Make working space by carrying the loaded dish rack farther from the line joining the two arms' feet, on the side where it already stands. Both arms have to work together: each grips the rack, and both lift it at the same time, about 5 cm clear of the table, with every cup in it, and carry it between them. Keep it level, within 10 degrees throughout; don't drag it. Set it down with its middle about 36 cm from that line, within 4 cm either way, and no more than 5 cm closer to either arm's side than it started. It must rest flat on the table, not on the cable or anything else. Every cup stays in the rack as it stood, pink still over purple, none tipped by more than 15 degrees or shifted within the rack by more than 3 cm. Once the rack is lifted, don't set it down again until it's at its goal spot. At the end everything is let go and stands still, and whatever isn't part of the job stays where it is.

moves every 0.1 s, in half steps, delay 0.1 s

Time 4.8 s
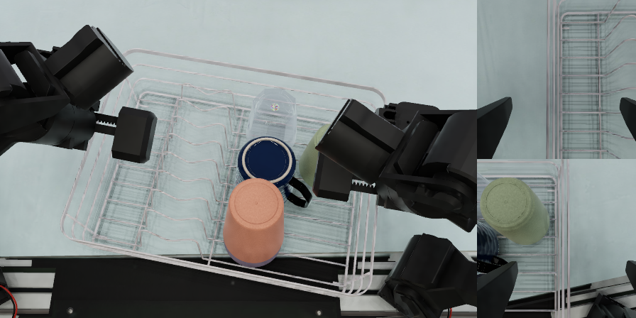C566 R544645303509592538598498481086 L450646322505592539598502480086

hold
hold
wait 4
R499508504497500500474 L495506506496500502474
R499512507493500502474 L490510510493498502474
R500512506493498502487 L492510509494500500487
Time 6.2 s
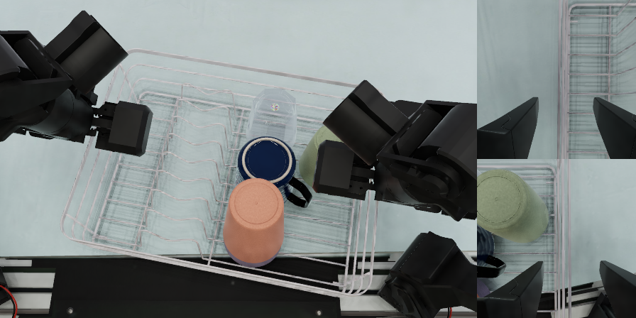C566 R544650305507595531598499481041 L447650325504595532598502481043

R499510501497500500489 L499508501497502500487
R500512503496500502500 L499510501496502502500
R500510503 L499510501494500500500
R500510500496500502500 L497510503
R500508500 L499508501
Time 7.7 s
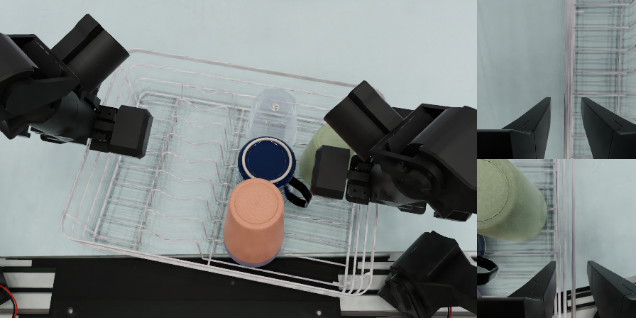C566 R544656305507596527598498481024 L446656325503596528598502481023

hold
hold
hold
R500500500500500500476 L500500500499500499476
R500500500500500500476 L500500500499502499476
R500500500500500500490 L500500500500500500489
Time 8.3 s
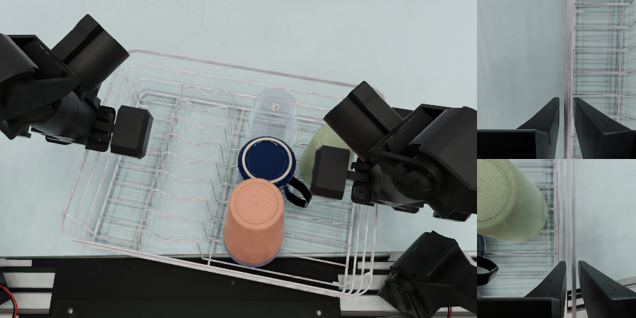C566 R544656305507596527598499481005 L446656325503596527598502481006

hold
hold
hold
R500492500 L500490500
R500484500 L500484500
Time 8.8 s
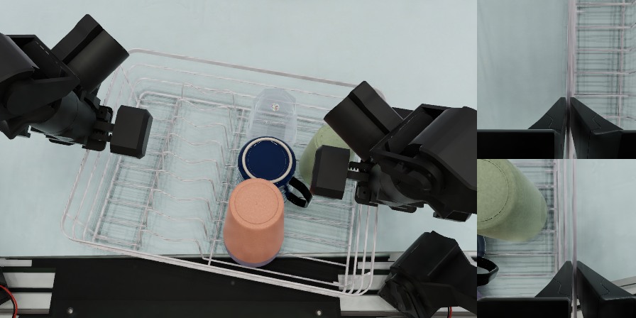C566 R544656305507596527598498480001 L446656325503596527598502481001

R499468501 L501468501
R499458501 L500456503
R499452504 L500450506
R499450507 L500452506
R499458513 L502458510
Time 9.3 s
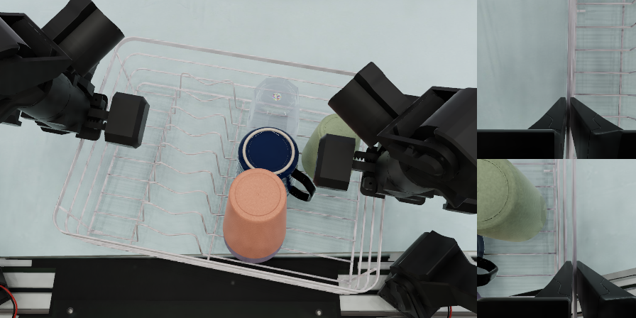C566 R544646305507596527598498480001 L446646326503596527598503481001

R498466514 L502466513
R497482509 L500480508
R497492503 L500492503
hold
hold
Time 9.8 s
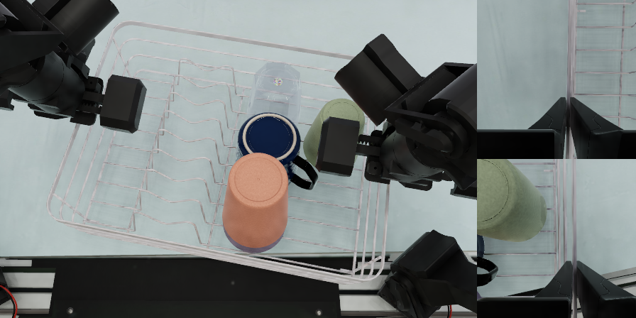C566 R544642307507596527598498480001 L446642327502596527598503481001

hold
R499498513 L500498514
R501498525 L501498525
R501500531 L501496531
R498498531 L502498530
R498498531 L501498531
R499498530 L501498531
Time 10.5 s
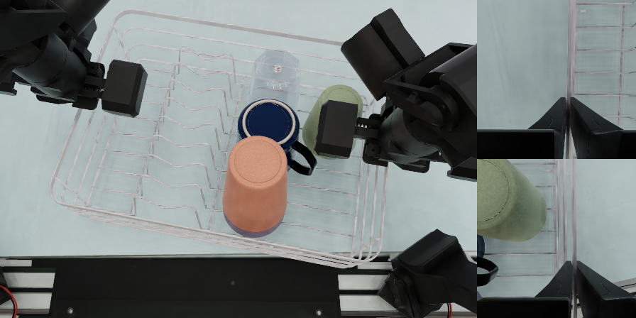C566 R544642314507596526598498480001 L446642334502596527598503482001

R499500527 L501498525
R498500526 L501498525
R498498528 L501498528
R499498530 L501496531
R499498530 L501498531
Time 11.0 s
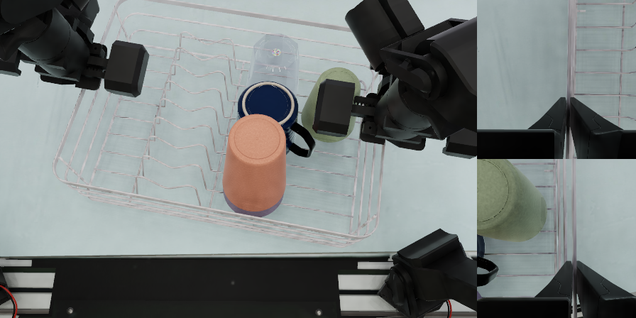C566 R544642321507596526598498480001 L446642341502596527598503481001

R499500530 L501498531
R499500530 L502498530
R499498527 L501496525
R499498527 L501498525
R499498530 L501498528
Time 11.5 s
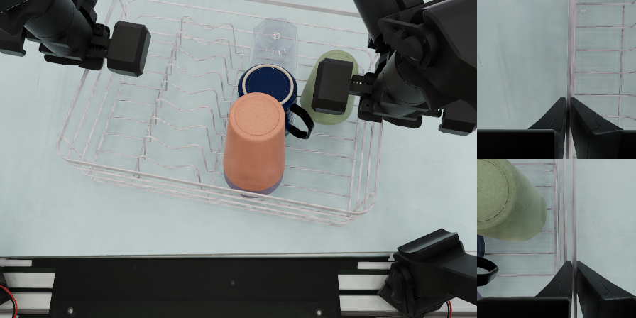C566 R544642327507596526598498480001 L446642348503596526598502481001

R498498531 L499500530
R499498530 L498498531
R499498530 L501498531
R499498530 L501496531
R498500526 L501496525
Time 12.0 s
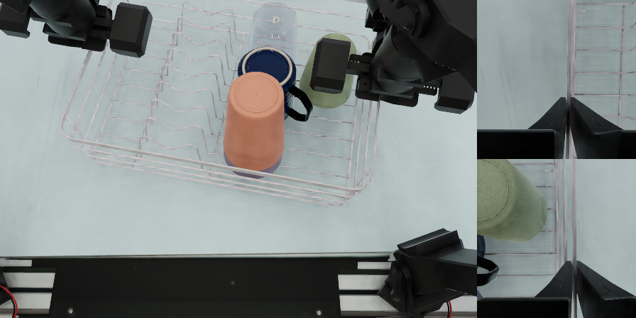C566 R544642334507596526598498480001 L446642355503596526598502481001

R499498527 L501498525
R501498528 L501498528
R499498530 L499498530
R499498530 L499496530
R499498530 L499498530
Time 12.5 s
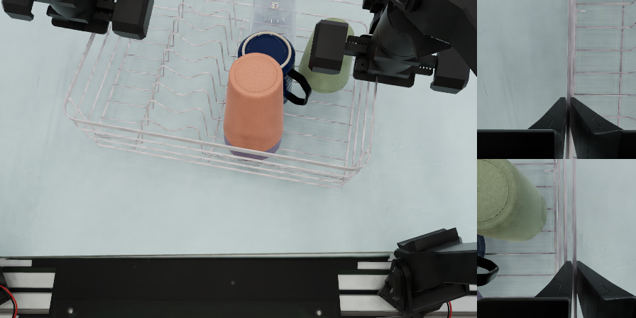C566 R544642341507596526598498480001 L446642362503597526598502481001

R498498531 L499498530
R499498527 L501498525
R501500525 L501500525
R501504528 L501504528
R499506530 L499506530
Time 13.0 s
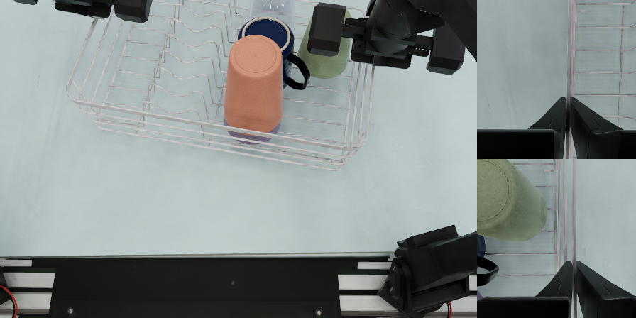C566 R544643349507596526598498480001 L446643370503597526598502481001

R498504520 L501502520
R499508516 L500508517
R500514517 L499514516
R500516517 L500516517
R500514511 L499512513
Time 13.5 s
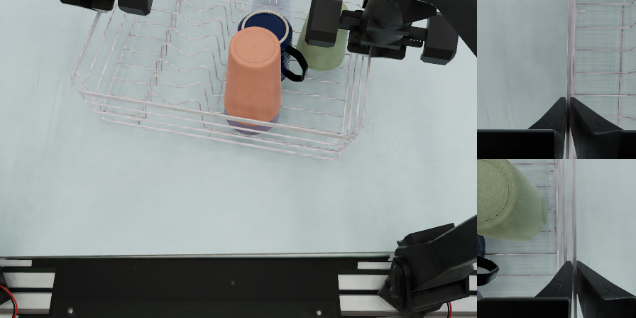C566 R544646354506596526598499480001 L446646374503597526598502481001

R499512507 L500512508
R500514506 L500514506
R500516503 L500516503
R500514503 L500514503
R500512503 L500512503
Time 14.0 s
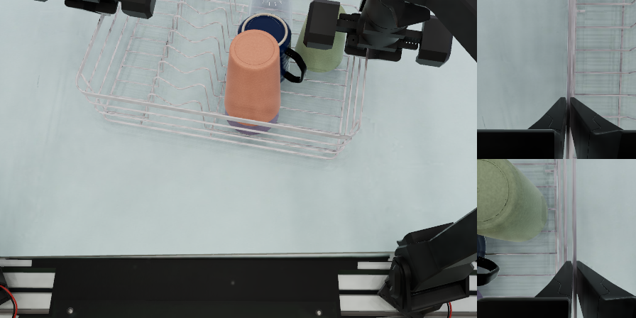C566 R544650355506596526598499480001 L446650376503597526598502481001

R499512504 L500510503
R499506501 L499506501
R500506500 L500504500
R500506500 L500506500
R500508500 L500508500
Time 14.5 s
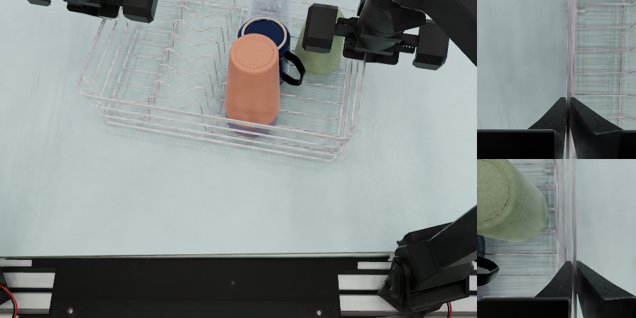C566 R544652356506596525598499480001 L446652376503597526598502481001

R500508500 L500506500
R500508500 L500506500
R500508500 L500508500
R500508500 L500506500
R500508500 L500506500
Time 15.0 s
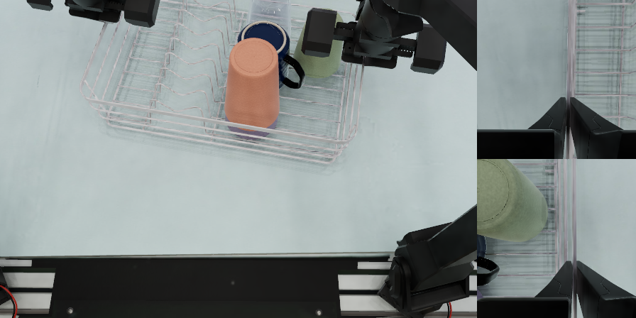C566 R544654356506596526598499480001 L446655376503597526598502481001

R500508500 L500508500
R500508500 L500508500
R500508500 L500508500
R500506500 L499506499
L499504499
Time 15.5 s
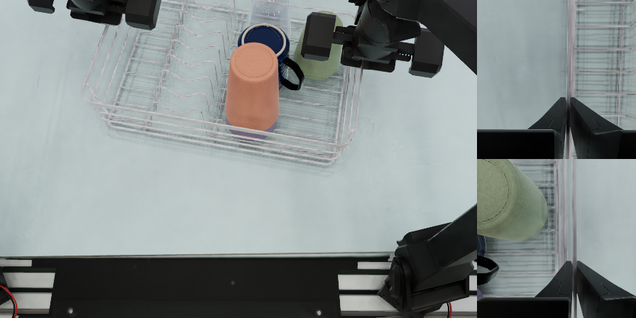C566 R544656356506596526598499480001 L446656376503596526598502481001

hold
hold
hold
R501500499500500500523 L499502499499500501523
R499500499500500500523 L499504499499500501523
R499502499500500500519 L500500500500500500518
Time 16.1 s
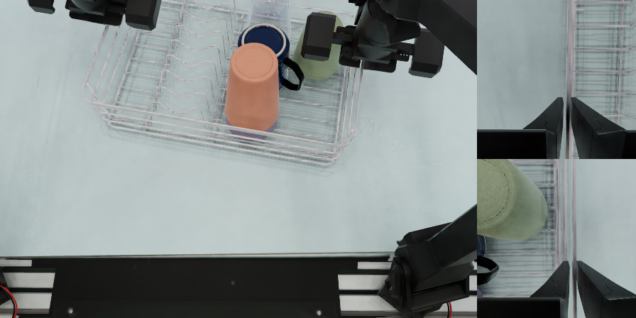C566 R544656356506596527598499481026 L446656376503596526598502481025

hold
hold
hold
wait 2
R500486494 L498486496
R498472490 L498472490
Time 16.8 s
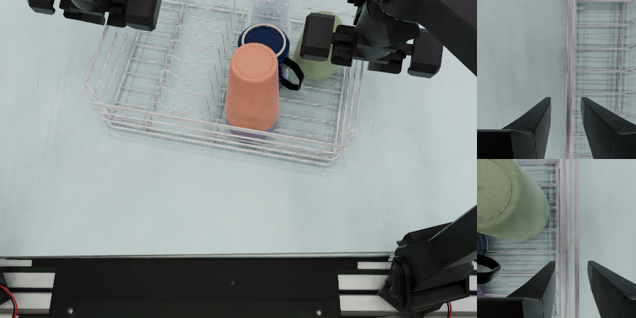C566 R544656355506596526598499481025 L446656376503597526598502481023

R497448483500500500515 L498448484500502500516
R497434477500500500515 L497436477500500500516
R497432477500500500516 L495432476501500499518
R495440479500500500508 L495436479501500499508
R498464487500500500505 L497462489500500500506
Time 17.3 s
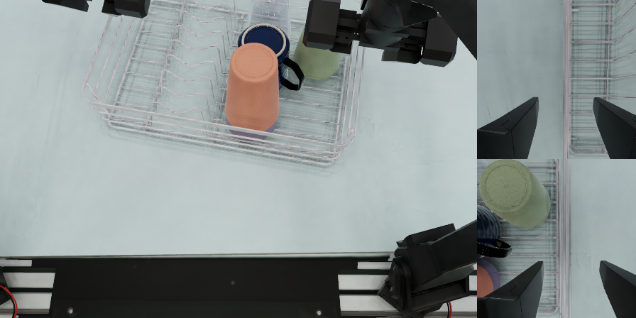C566 R542641351506596526598499481051 L445641371504596526598502480050

R500486494 L498486496
hold
hold
hold
hold
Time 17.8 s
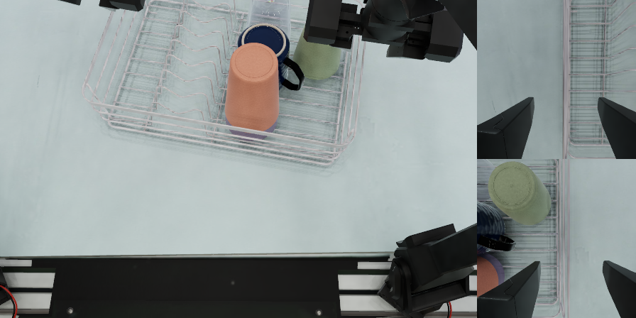C566 R542640350506596526598499481049 L445640371504597526598502480050

hold
hold
hold
hold
hold
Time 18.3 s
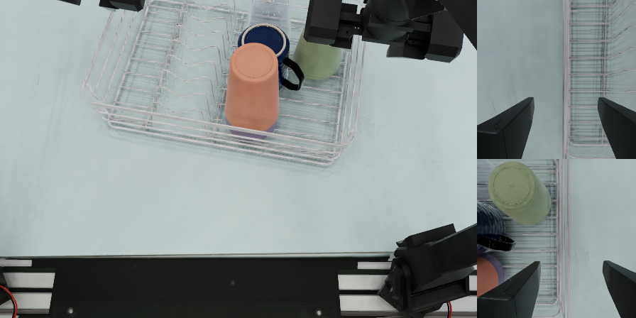C566 R543640350506596526598499481049 L445640371504597526598502480050

hold
hold
hold
hold
hold
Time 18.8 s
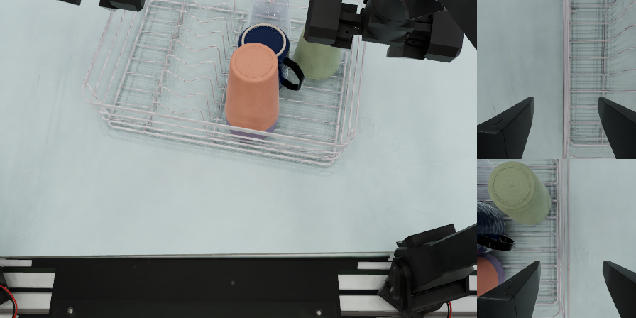C566 R543640350506596526598499481049 L445640371504597526598502480050

done
